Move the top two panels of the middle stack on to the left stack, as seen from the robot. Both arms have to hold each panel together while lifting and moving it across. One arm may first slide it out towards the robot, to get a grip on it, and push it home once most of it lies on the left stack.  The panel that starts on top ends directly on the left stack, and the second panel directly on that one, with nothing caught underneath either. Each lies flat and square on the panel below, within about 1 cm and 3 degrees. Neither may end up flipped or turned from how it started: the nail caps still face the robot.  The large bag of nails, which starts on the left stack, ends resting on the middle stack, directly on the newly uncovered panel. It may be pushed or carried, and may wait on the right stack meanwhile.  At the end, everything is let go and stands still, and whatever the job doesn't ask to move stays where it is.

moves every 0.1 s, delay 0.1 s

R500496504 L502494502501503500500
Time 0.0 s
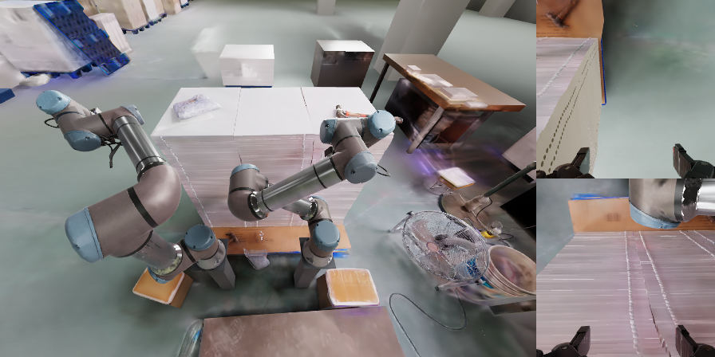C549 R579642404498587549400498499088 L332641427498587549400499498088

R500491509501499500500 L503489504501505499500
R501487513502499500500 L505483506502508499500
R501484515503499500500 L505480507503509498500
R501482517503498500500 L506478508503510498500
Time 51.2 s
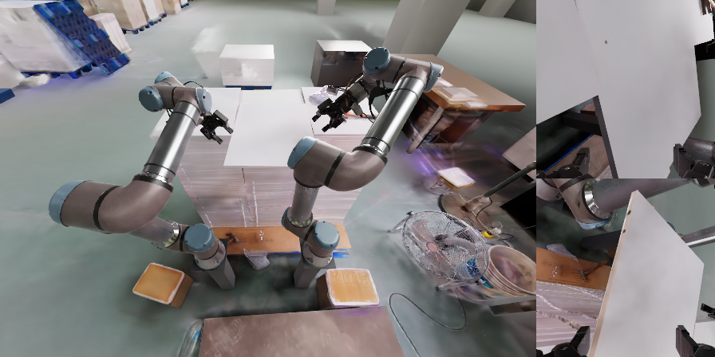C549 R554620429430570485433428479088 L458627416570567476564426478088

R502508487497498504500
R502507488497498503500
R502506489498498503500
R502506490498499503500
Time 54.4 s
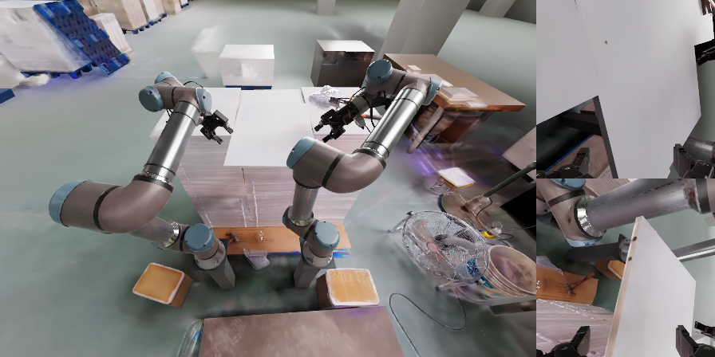C549 R555626420425562477441422482088 L458627416570567476564426478088

R487517500 L507520501
R486518500 L507521501
R486518500 L507521501
R488517500 L506518500
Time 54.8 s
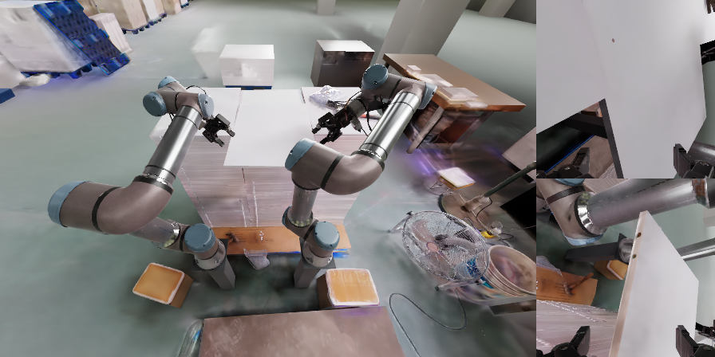C549 R553630420425561477441421482088 L459632416570567476564426478088

R490515500 L506515500
R493511500500500500460 L504511500500501499460
R496507500500500500460 L503507500500501499460
R497504500500501500460 L502504499500501499460
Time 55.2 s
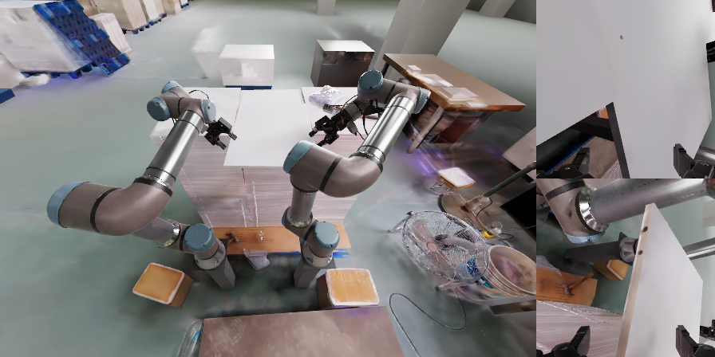C549 R551633420424561477441421482088 L461635417570567476564426478088

R498502500 L501502499
R499501500500501500460 L501501500500500500460
R499500500500500500460 L500500500500500500460
R500500500500500500460 L500500500500500500460
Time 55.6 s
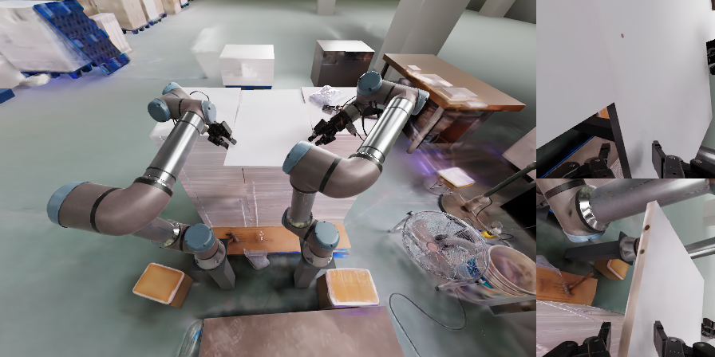C549 R550634420424561477441421482048 L461636416570567476563426478048

R500500500500500500460 L500500500500500500460
R500500500500500500466 L500500500500500500465
R500500500500500500474 L500499500500500500472
R500499500500500500474 L500499500500500500472
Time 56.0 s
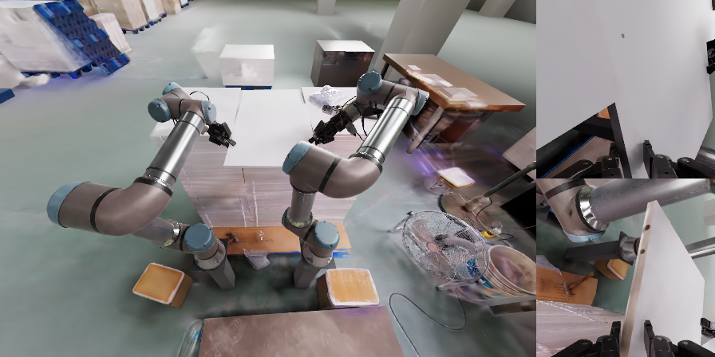C549 R550634420424561477441421482027 L461636416570567476563426478029

R500499500500500500474 L500499500500500500472
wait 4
R501496501 L501496499
R502492502501498500490 L502492498500498500490
R502488503 L503488497
R503485504 L504483497501497500490
R503484503501497501490 L503479497502498501490
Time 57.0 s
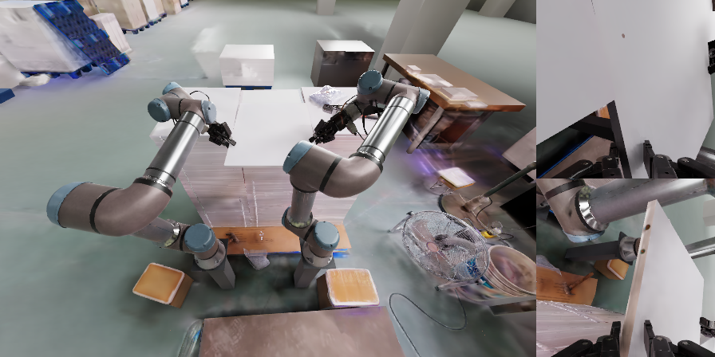C549 R550633420425561477441421482027 L461635416570567476564426479029

R502482503 L503476498
R502482502502498502490 L503474499502499502490
R501483501 L502476499
R501487501 L501481499
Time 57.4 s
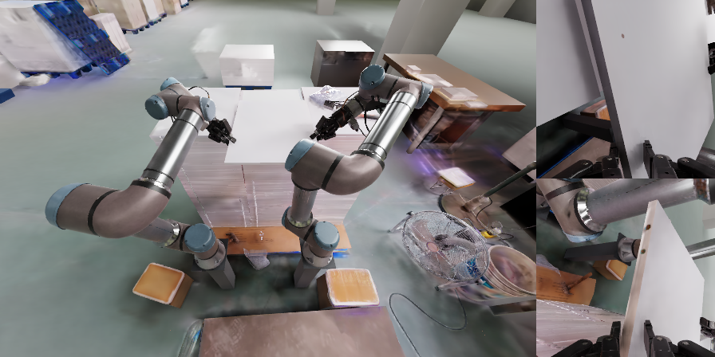C549 R551629421424561476442421480027 L462631415570568478565427479029

R500491501 L501487499
R500495501 L501492500
R500497501 L501495500
L501496500
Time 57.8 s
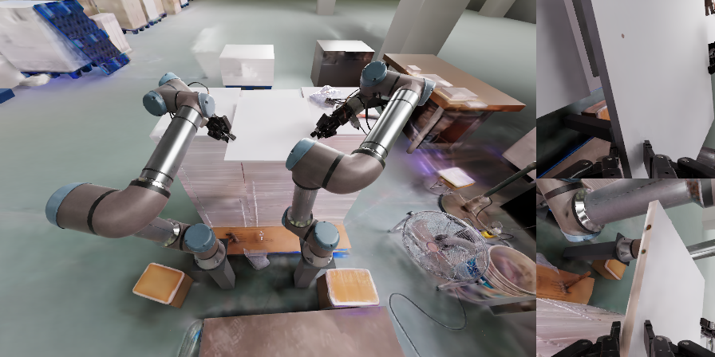C549 R551627421424561476443420479027 L462627415569569478565427479029

L501497500
L501497500
L501497500
L501497500
L501497500
L501497500
L501497500
L500497500
L500497500
L500497500
R494499500 L495497500
R488499500 L489497500
R482499500 L483497500
R478500500 L479498500
R476500500 L477498499
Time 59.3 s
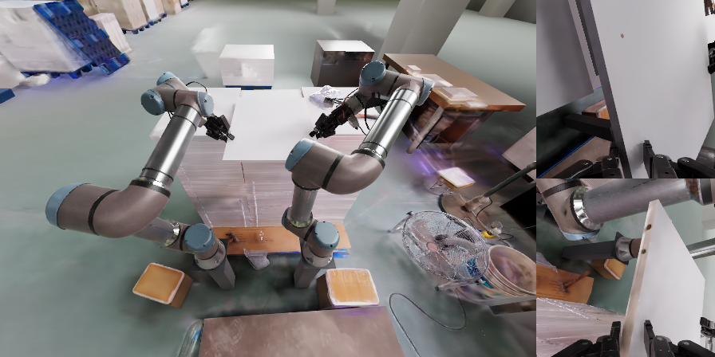C549 R549627421424560476443420479027 L460627415569569478565427479029

R475500500 L476498499501499500490
R475500500500499501490 L476498499
R477499501 L478497499
R476499500 L477497499
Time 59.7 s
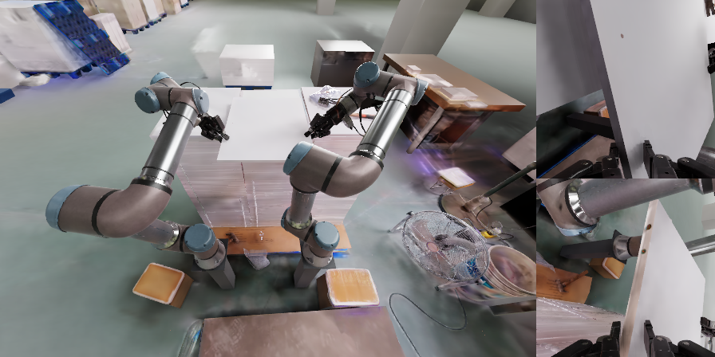C549 R543627421424560476443420479027 L454627415569569478566427479029

R476499500 L477497499
R475499500 L476498499
R475500500 L476498499
R474500500 L476498499
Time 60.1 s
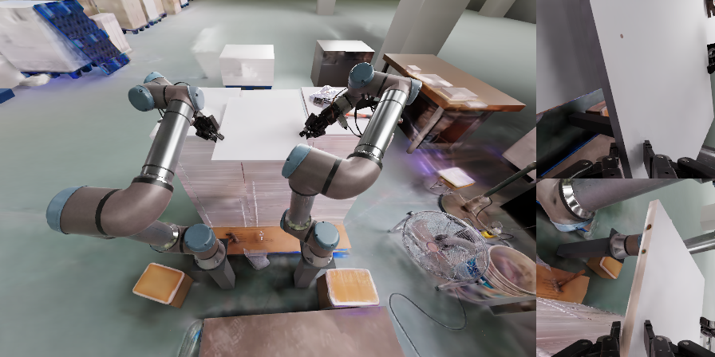C549 R538627422424560476444420479027 L449627414569569479566428479029

R474500500500499500490 L475498499501499500490
R474500500 L475498499
R476499500 L478498499
R476499500 L478498499
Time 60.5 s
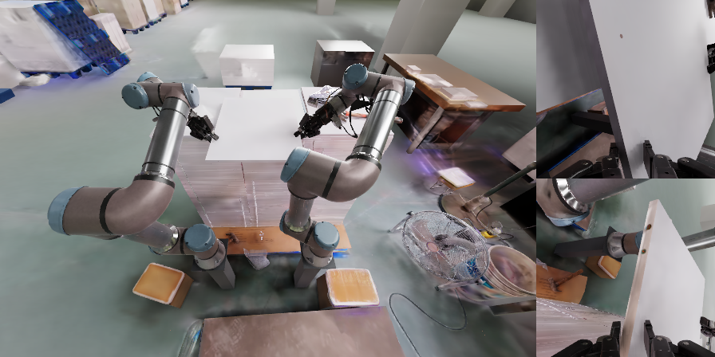C549 R532627422424560475444420479027 L443627414569569479566428480029

R476499500 L477498500
R475499500 L477498500
R475499500 L476498500
R474499500 L476498500
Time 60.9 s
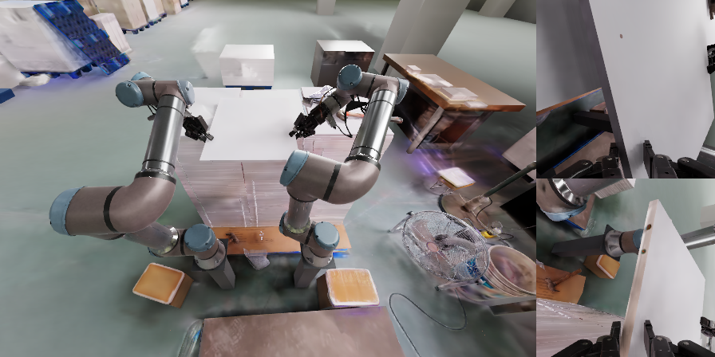C549 R526627422424560475444420479027 L437627414569569480566428480029

R474499499 L475498500
R474500500 L475498500
R475500500 L477498500
R476500500 L477498500
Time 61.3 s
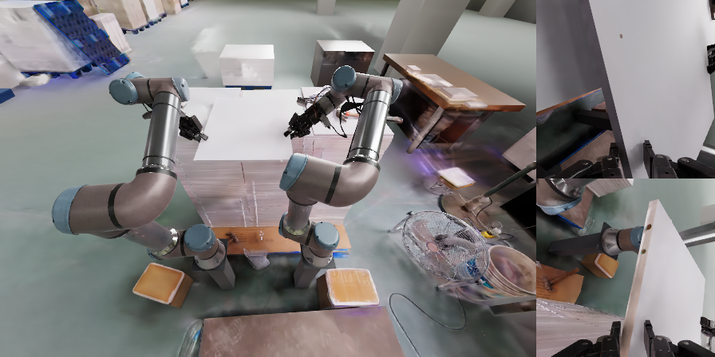C549 R521627422424560475444420479027 L431627414569569480566428480029

R475499500 L477498500
R475499500 L476498501
R474499500 L476498501
R474499500 L475498501
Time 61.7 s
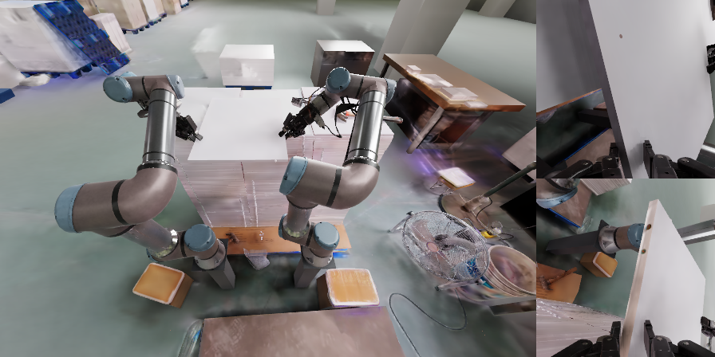C549 R515627422424560475444420479027 L426627414569569480566428480029

R474499499 L475498501
R474499499 L475499500
R475499499 L477499500
R475500499 L477499500
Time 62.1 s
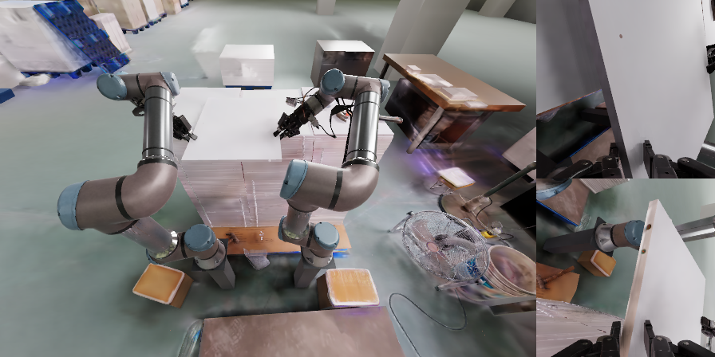C549 R509627422424560475444420479027 L420627414569569480566428480029

R475500500 L476499500
R475499500 L476498501
R474499500 L476498501
R474499500 L475498501
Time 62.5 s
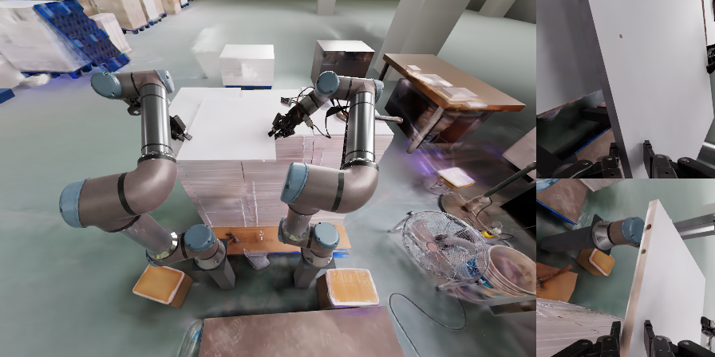C549 R503627422424560475444420479027 L414627414569569480566428480029

R474499500 L475498500
R474499499 L475499500
R475499499 L477499500
R475499499 L477499500
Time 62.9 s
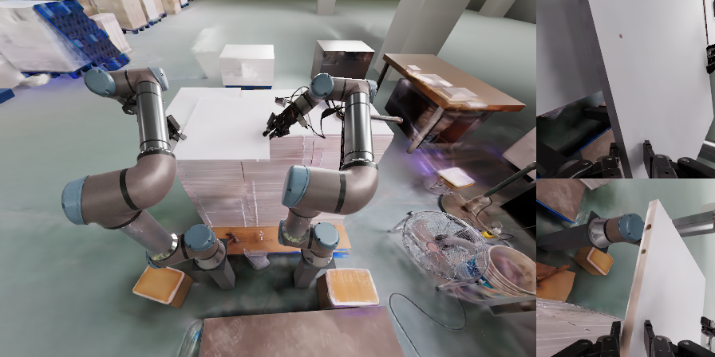C549 R497627422424560475444420479027 L408627414569569480566428480029

R475499500 L477499500
R475499500 L476498500
R474499500 L476498501
R474500500 L475498501
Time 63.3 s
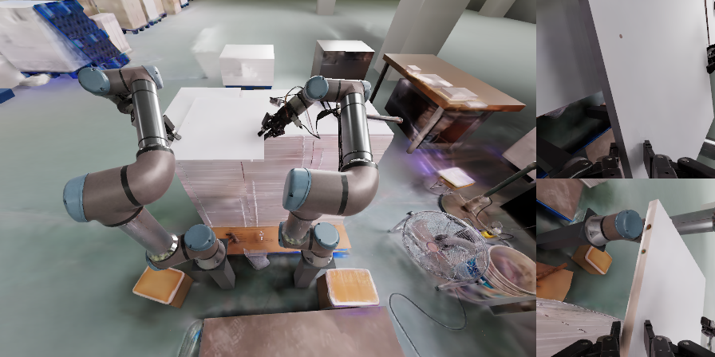C549 R492627422424560475444420479027 L402627414569569480566428480029

R474500500 L475499501
R474500500 L475499500
R475500500 L477499500
R475500500 L477499500
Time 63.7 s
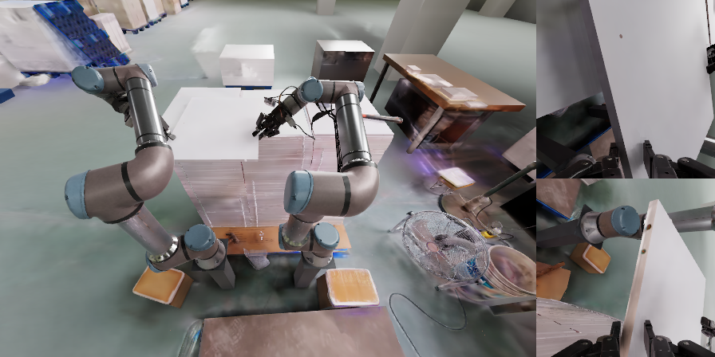C549 R486627422424560475444420479027 L396627414569569480566428480029

R475500500 L476499500
R475500500 L476499500
R474500500 L476499500
R474500500 L475499500
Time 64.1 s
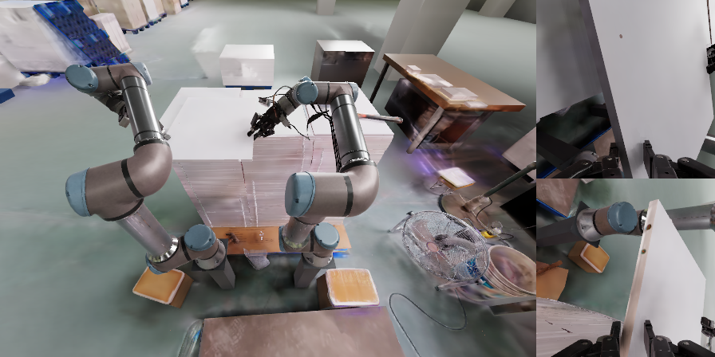C549 R480627422424560475444420479027 L391627414570569480566428480029

R474500500 L475499500
R474499500 L475499501
R475499500 L476498501
R475500500 L476499501
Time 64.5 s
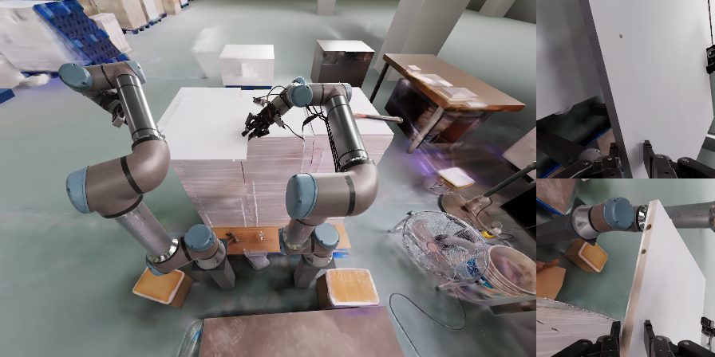C549 R474627422424560475444420479027 L385627414570569480566428480029

R475500500 L476499500
R474500500 L476499500
R474500500 L476499500
R474500500 L476499500
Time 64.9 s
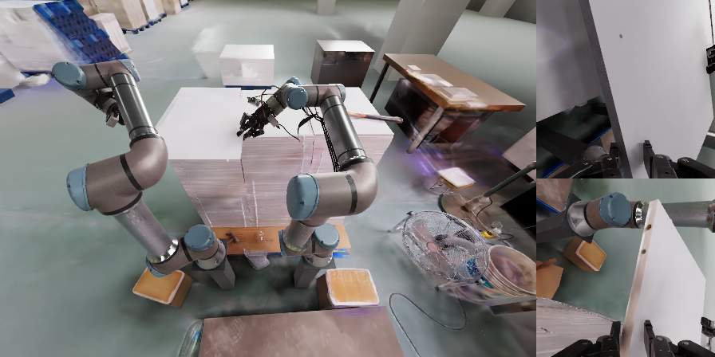C549 R468627422424560475444420479027 L379627415570569480566428480029

R474500500 L475499500
R474500500 L475499500
R475499500 L476499500
R475500500 L477500500
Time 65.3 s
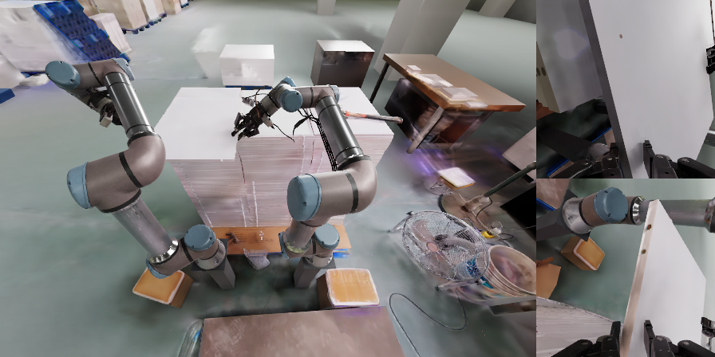C549 R462627422424560475444420479027 L373627415570569480566428480029

R476501500 L477501500
R479506500 L480506500
R482511500 L484510500
R487513500 L489512500
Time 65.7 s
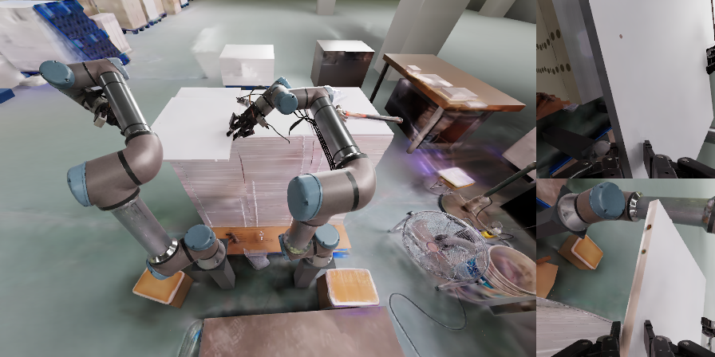C549 R457628423424560475444420479027 L368628415570569480566428480029

R491514501 L493513500
R495511500 L496511500
R497508500 L498508500
R498505500 L499504500
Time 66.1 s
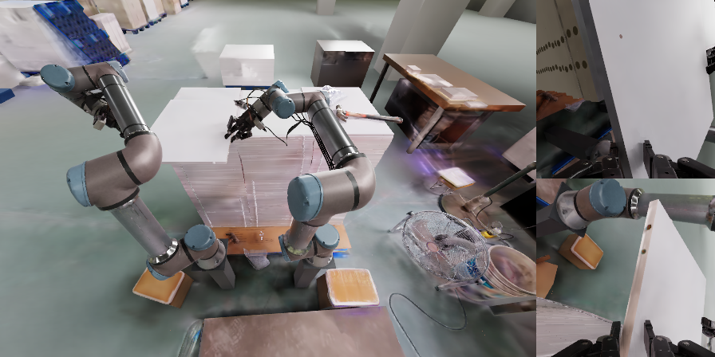C549 R455631423424560475444420479027 L365631415570569480566428479029

R498502500
hold
hold
R499500500501499500530 L501499499500500500540
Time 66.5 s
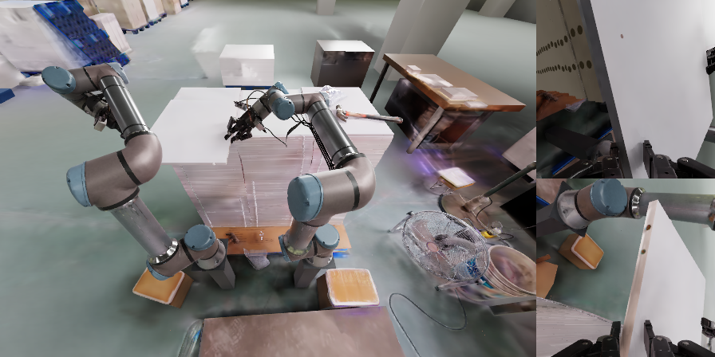C549 R454632423424560475444420479027 L365632415570569480566428480029

R499500500501499500530 L501499499500500500540
R499500500501499500530 L501499499500500500540
R499500500501499500530 L501499499500500501540
R499500501500500500521 L501499499500500501540
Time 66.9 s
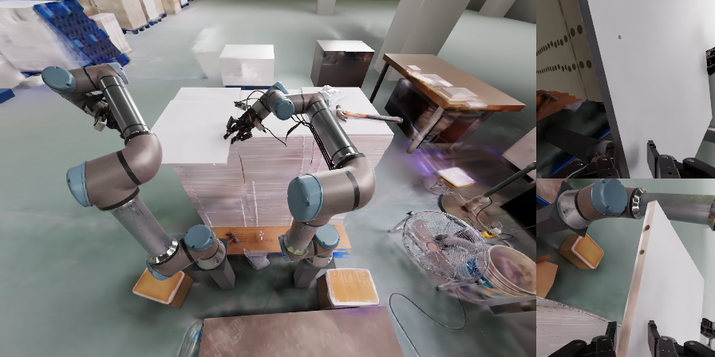C549 R454632422424560475444420478042 L365632415570569480566428480044

R500500501500500500507 L500500499500500500537
L500500500500500500522
L499500500500500500520
L499500500500500500512
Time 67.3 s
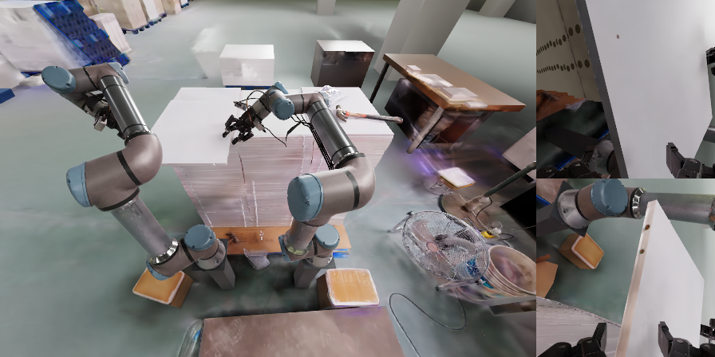C549 R454632423424560475444420478057 L366632415569569480566428480081

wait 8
R504496501 L499496496
R508492502 L498491492
R511487503 L497487489
R514484504 L496484487
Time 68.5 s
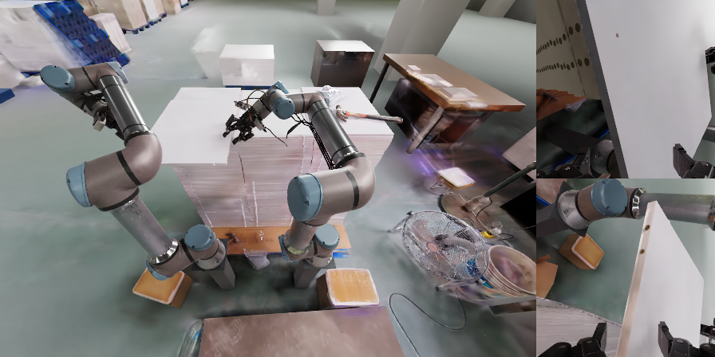C549 R455632423424560475444420479057 L365631414569569480566428480088

R515483505 L495483486
R514482505 L495482485
R513480504 L496482484
R512480504 L497482484
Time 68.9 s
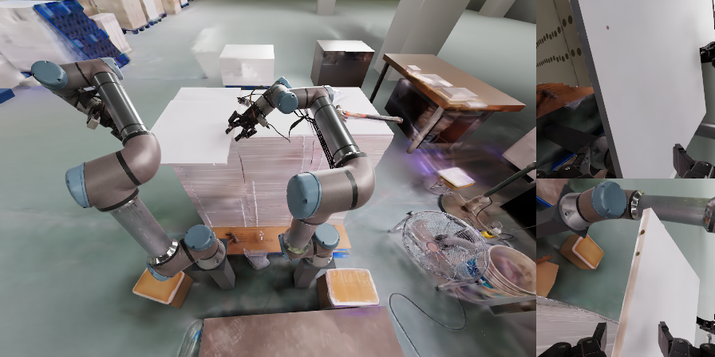C549 R458628424424560475444420478057 L364627411569569480566428480088

R511479504 L497482483
R511479504 L498482484
R512483508502501499500 L501484483500499502500
R513487512503502498500 L504485483500499504500
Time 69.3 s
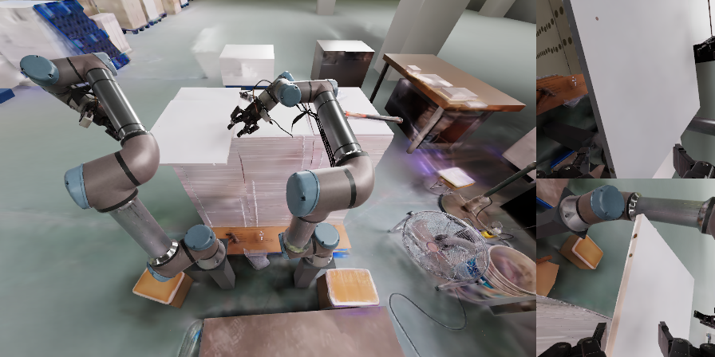C549 R461623425424560475444420478057 L363623407569569480566428480088

R514491515505502497500 L508486482501498505500
R514493517505503497500 L510486482501498507500
R515495518505503497500 L513490483501497508500
R515497519505503497500 L516493484501497508500
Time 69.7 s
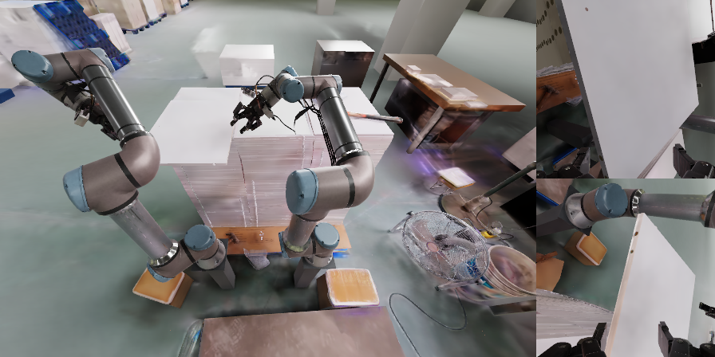C549 R465620428425562478442422477057 L364619403567572481569430480088

R515498520505503497500 L518495485501497509500
R515498520505503497500 L520496485501496509500
R515499520506504497500 L520496486501496510500
R515499520505504497500 L520497486501496510500
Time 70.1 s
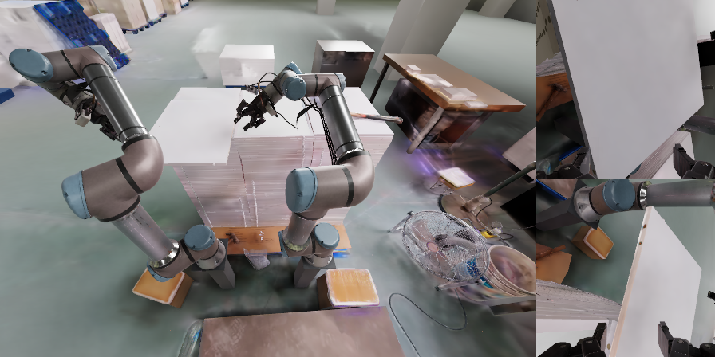C549 R468619432426565483439424475057 L368618400562577484574436482088

R515499520505504496500 L520497486501497510500
R515499520505503496500 L521498486501497510500
R515498521506503496500 L521498486501497510500
R515499521506503496500 L521499487501497509500
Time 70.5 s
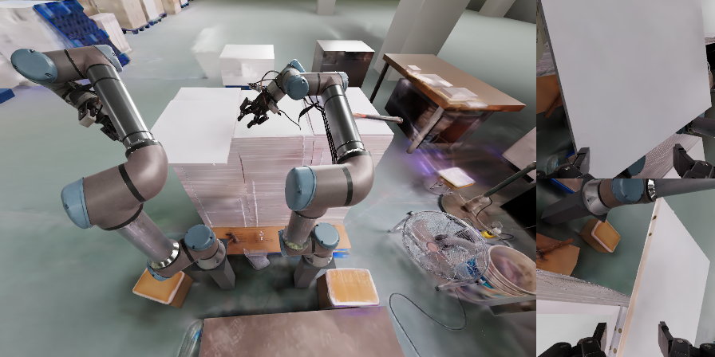C549 R472619437428568488436427474057 L373617396556582486580442483088

R514499522506503497500 L521499487502497509500
R514499521505504497500 L521499487502497509500
R513499522505504497500 L521499487502496509500
R513500522505504497500 L521498487501496510500
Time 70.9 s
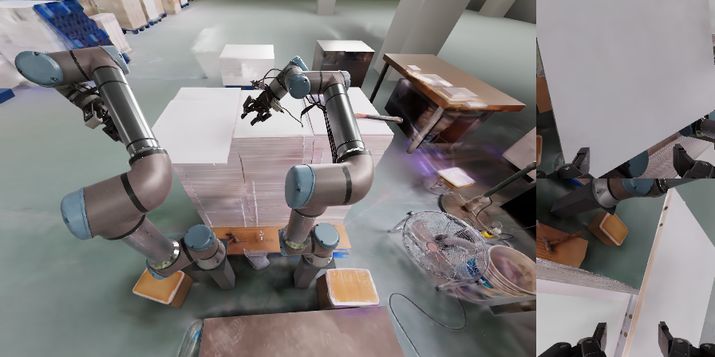C549 R476619442429570493434431472057 L378617393550586488584449485088

R513500522505503497500 L521498487501496510500
R513500522505503496500 L521498486501497510500
R513500523505503496500 L521499486501497510500
R512500522505503496500 L521499487501497509500
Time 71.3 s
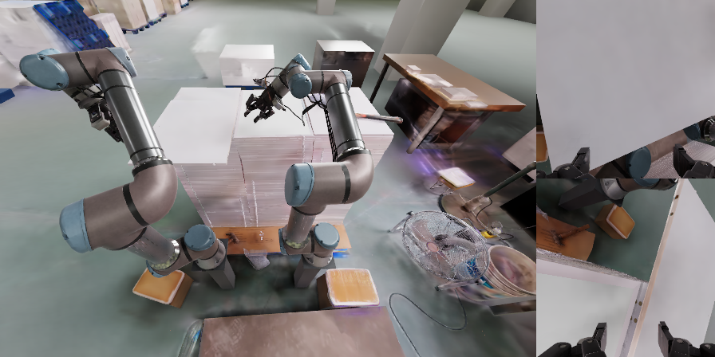C549 R479619447431573498431434471057 L382616390543590491589456487088

R512500523506503497460 L521499487501497509500
R511500523506504497460 L521499487501497509500
R511501523506504497460 L521499487501496509500
R511501523505504497490 L521499486502496509500
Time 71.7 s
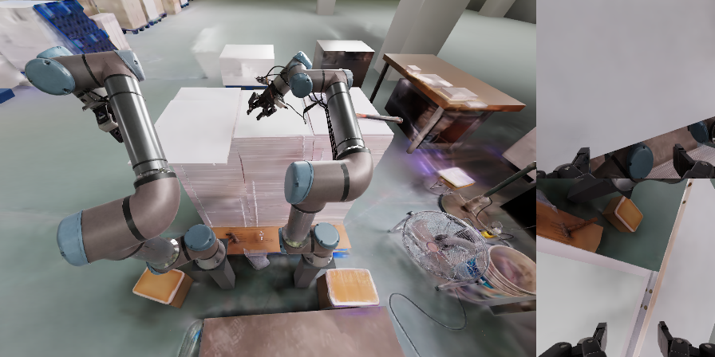C549 R482619452433575503428437470049 L387616387536593492592463489088

R511501524505504497460 L520499486502496510500
R511502523505503497473 L520499487502497509500
R510501524505503496484 L520501487501497510500
R510501523505503496484 L520502487501497510500
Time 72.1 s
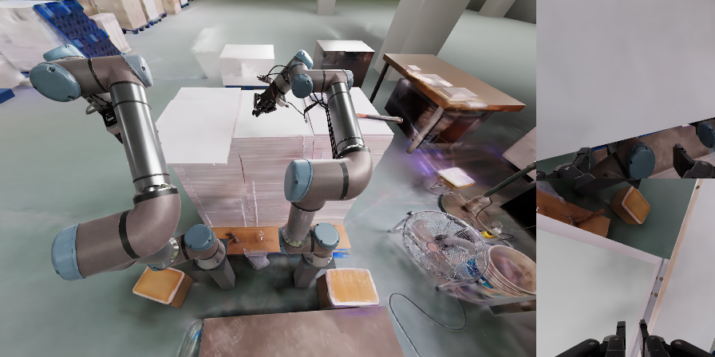C549 R485619458436576508426440470010 L392616384529596495595471491088

R510501524505503496500 L520503487501496510500
R510501524505503497500 L520504487501496510500
R510500524505504497500 L520504487502496510500
R510500523505504497500 L519504487502497510500
